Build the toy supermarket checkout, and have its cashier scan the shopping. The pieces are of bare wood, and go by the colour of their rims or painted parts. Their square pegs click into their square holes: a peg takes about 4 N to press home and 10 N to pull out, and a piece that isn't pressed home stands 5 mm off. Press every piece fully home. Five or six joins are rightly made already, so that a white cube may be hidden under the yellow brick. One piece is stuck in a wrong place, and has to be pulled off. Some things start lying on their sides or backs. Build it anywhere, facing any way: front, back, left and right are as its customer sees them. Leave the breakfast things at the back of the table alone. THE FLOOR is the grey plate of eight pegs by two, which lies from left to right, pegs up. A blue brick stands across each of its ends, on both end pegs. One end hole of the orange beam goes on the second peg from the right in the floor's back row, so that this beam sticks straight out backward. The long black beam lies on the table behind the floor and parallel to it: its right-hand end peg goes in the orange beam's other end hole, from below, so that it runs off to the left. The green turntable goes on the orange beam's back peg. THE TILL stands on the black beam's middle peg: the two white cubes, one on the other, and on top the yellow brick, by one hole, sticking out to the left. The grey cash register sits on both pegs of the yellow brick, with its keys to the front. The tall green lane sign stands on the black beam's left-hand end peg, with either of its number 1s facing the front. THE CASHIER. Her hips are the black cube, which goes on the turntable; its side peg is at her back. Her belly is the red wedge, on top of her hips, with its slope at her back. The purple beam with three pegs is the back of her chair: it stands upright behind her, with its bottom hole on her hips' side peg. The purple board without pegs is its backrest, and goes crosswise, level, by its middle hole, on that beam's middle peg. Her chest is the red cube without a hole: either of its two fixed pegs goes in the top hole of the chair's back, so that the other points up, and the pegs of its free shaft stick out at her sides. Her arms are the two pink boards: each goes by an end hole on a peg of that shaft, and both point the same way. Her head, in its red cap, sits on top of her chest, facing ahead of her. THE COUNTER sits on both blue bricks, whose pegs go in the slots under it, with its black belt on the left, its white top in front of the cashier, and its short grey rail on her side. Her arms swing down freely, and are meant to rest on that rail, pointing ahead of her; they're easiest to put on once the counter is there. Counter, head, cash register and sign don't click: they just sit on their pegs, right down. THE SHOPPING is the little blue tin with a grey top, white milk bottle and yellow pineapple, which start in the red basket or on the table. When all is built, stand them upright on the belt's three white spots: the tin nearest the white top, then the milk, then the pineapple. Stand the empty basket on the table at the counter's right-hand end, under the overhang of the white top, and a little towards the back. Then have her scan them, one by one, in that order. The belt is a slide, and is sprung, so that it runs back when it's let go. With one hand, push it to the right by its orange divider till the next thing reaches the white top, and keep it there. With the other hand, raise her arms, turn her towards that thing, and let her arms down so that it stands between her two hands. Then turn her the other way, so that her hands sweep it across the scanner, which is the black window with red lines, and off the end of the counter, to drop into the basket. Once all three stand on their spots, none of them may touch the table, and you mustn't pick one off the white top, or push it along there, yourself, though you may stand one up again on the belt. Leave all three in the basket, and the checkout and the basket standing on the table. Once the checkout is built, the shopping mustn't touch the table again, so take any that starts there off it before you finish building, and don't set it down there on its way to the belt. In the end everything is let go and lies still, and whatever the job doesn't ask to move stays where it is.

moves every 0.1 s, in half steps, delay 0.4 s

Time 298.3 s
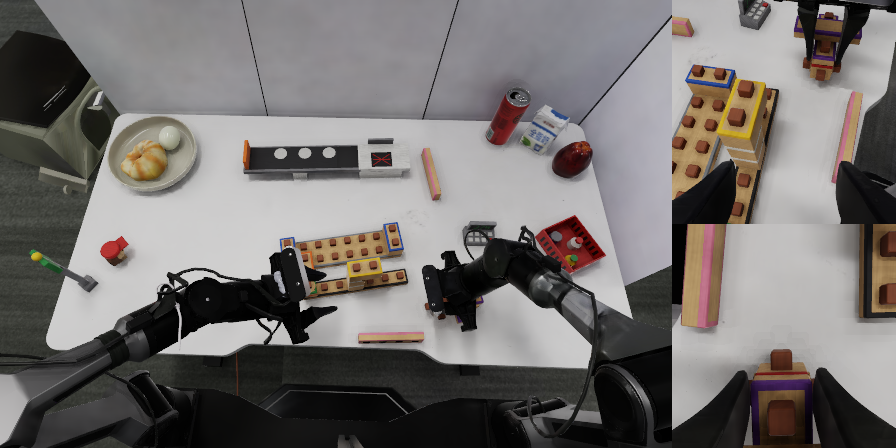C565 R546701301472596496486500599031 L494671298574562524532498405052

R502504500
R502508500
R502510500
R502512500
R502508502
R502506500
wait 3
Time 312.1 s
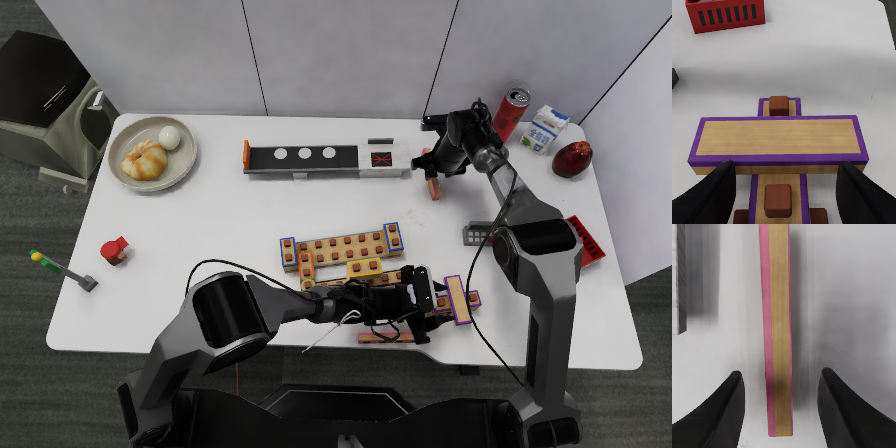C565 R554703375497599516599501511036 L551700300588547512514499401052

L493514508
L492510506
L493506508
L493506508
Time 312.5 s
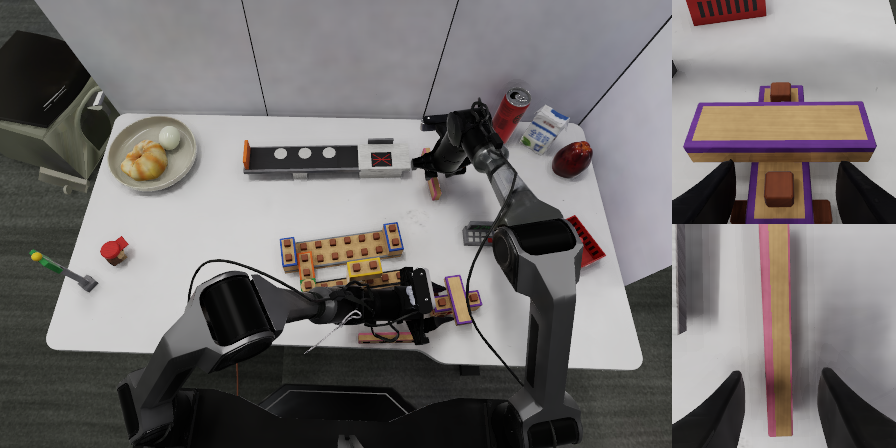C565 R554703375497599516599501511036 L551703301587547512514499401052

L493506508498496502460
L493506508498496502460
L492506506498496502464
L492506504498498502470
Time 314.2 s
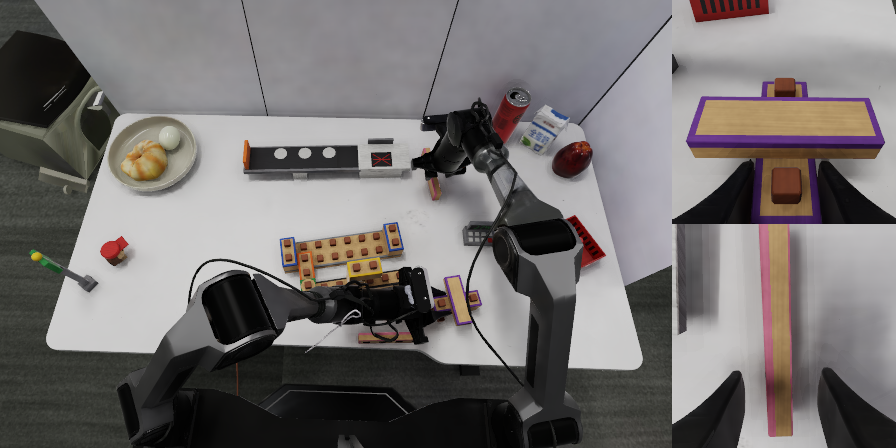C565 R554703375497599516599501511036 L550704301587547512515497401031

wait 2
L500480498
L500456496
L496414508510498501490
L495372520522496499490
L494346528536498498490
L492340529544500497490
L489356521548506503490
L489368515549508507490
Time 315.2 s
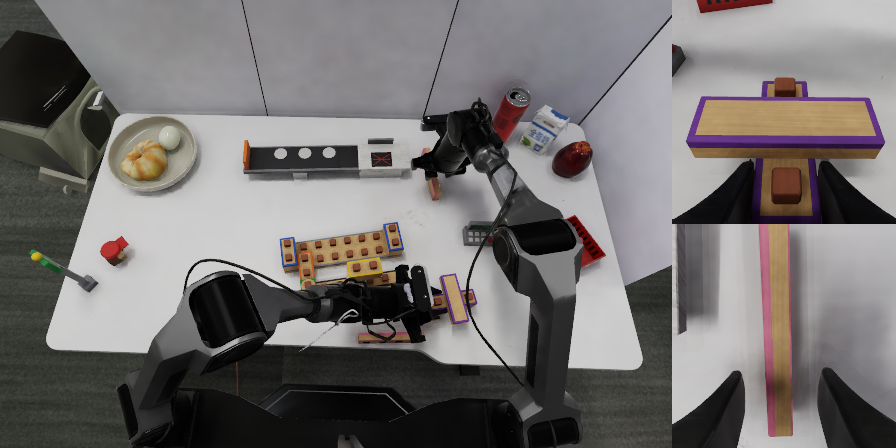C565 R554703375497599516599501511036 L548700302584553514517501401031

L487382509547510509490
L484390505547512513490
L482398501545514515490
L482404499543514517490
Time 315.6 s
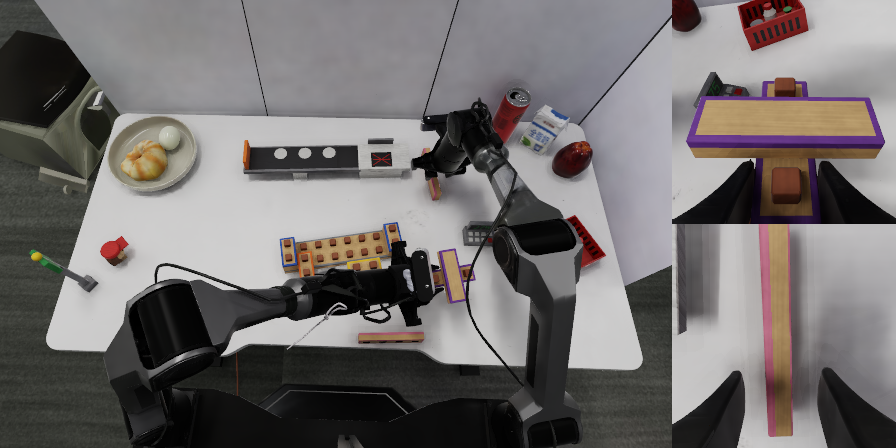C565 R554703375497599516599501511036 L543682308580554527516524404031

L480410497541516518490
L478414497539514518490
L476420495537516520490
L476424493535516522490
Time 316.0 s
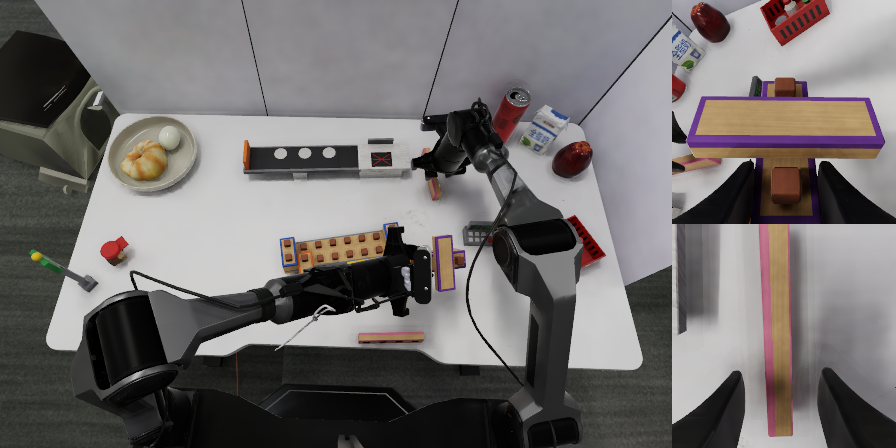C565 R554703375497599516599501511036 L536672312573558537506548412031

L474428494536518524490
L471434492534518524490
L469440490532520524490
L469444490530520526490
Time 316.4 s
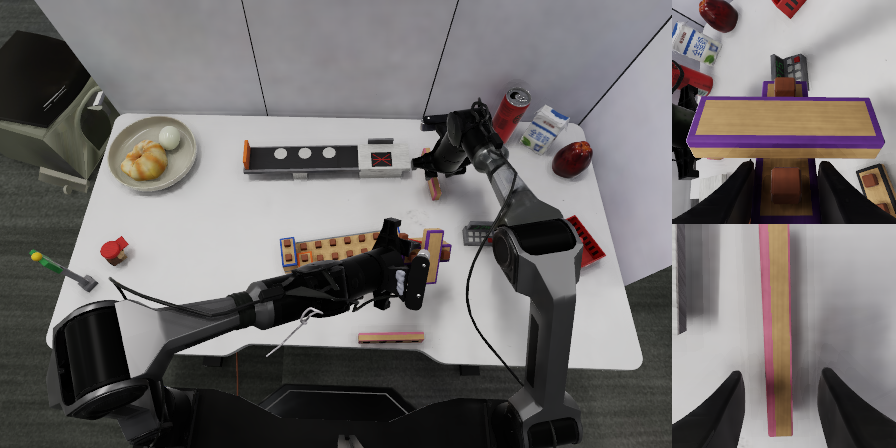C565 R554703375497599516599501511036 L529665313564563544489564424031

L469448490530522528490
L469452488528522528490
L469458488524522531490
L469462488522522531490
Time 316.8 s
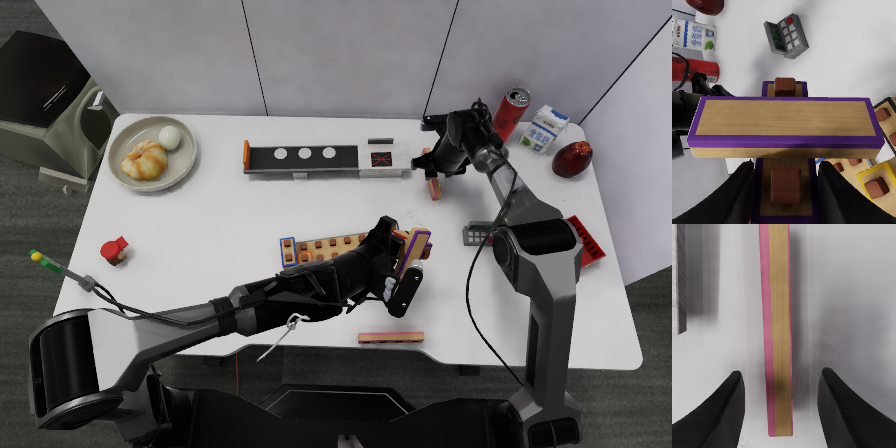C565 R554703375497599516599501511036 L522662313555568549471570435031

L467470486520524533490
L467474486518524533490
L467482484516524533490
L465488484514524533490
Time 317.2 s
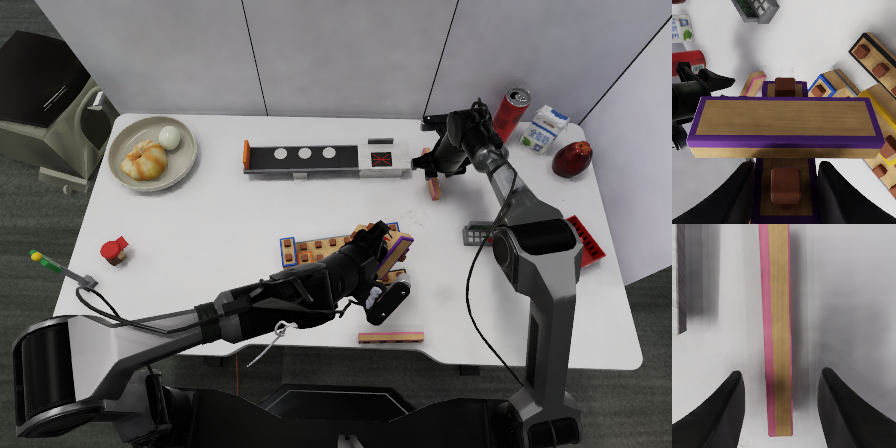C565 R554703375497599516599501511036 L512660313542574553446567449031

L463498482510526535490
L463506482508526538490
L463516480506524538490
L463524478502524538490
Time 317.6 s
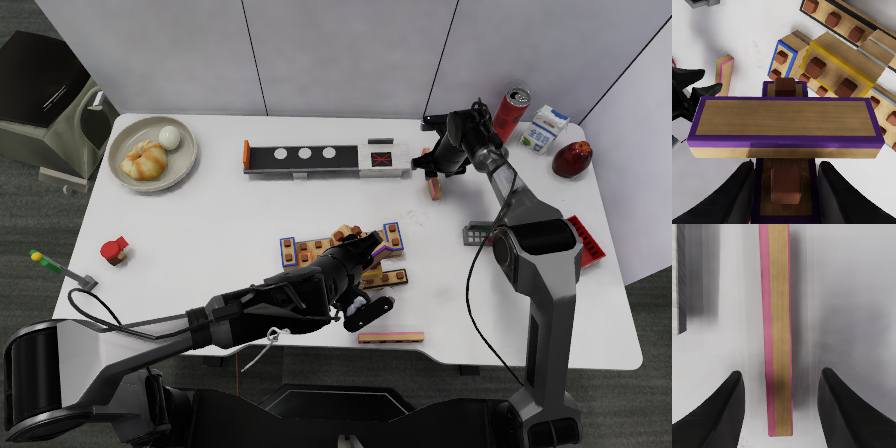C565 R554703375497599516599501511036 L503660312529579554426555461031

L463534478500522538490
L467536480498520536490
L479528483498516526490
L487526487499512518490
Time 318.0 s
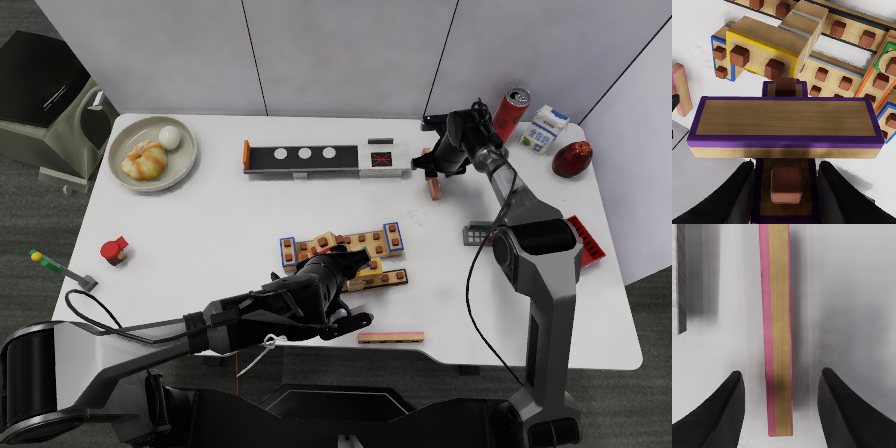C565 R554703375497599516599501511036 L494665310515584553411534471031

L493522486499510514490
L495522488499508510490
L499516490498508508490
L501512490498508506490
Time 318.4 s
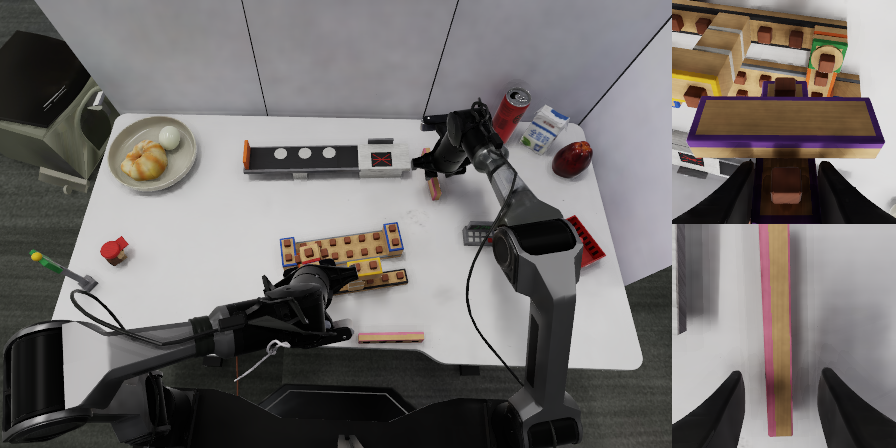C565 R554703375497599516599501511036 L487671308501586550404514478031

L506508492500508504490
L506508492500506504490
L506508492500506504490
L506508494500506504490
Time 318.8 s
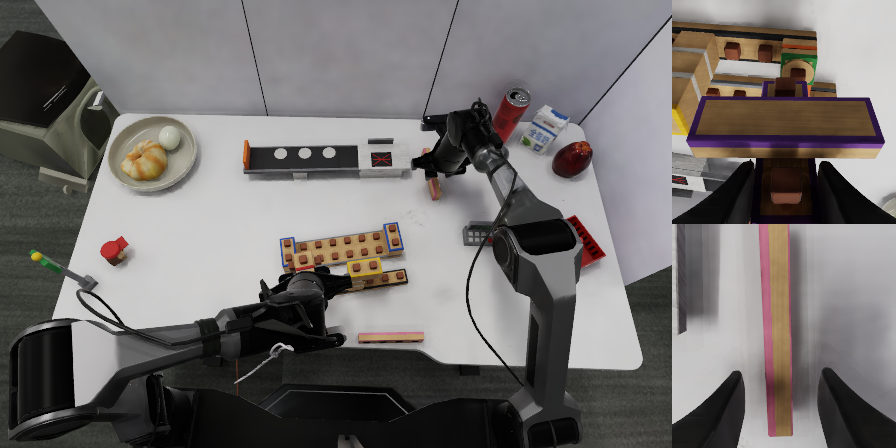C565 R554703375497599516599501511036 L483676306495587549402506479031

L508504494500506502490
L510500495500506500490
L512496495500506498490
L514494495502506498490
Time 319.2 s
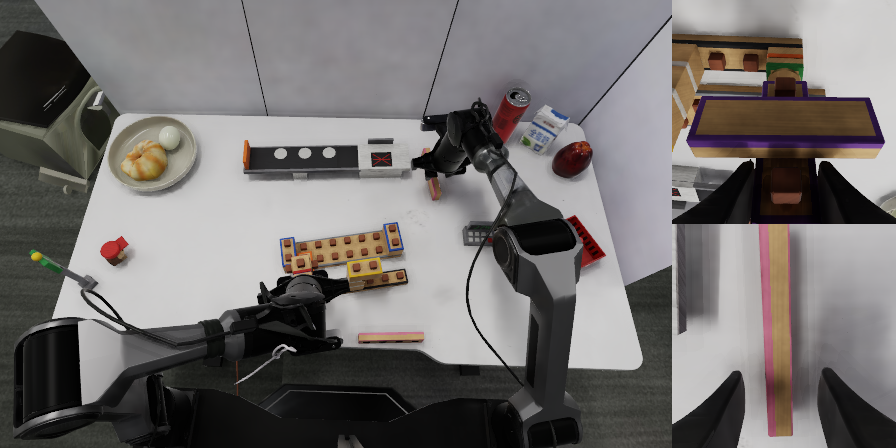C565 R554703375497599516599501511036 L482679306492588548402502480031

L514494497502506498490
L514492497
L514492497
L514494497
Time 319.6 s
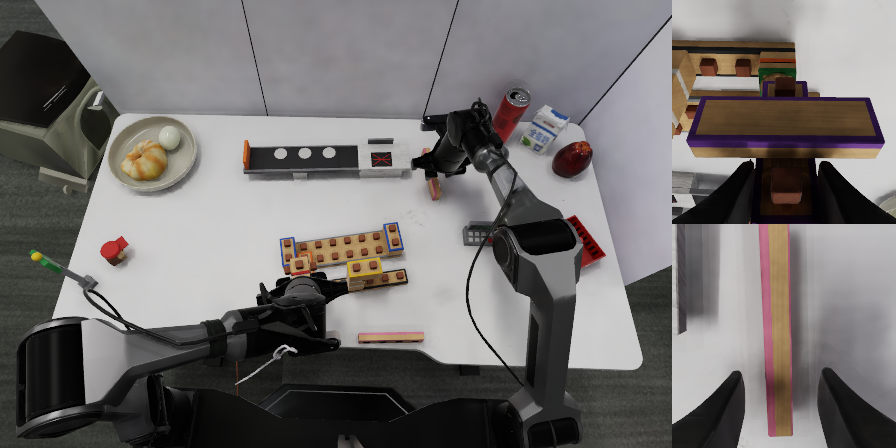C565 R554703375497599516599501511036 L481680305491588547402500481031

L512494499
L510494499
L506496502
L504498500
hold
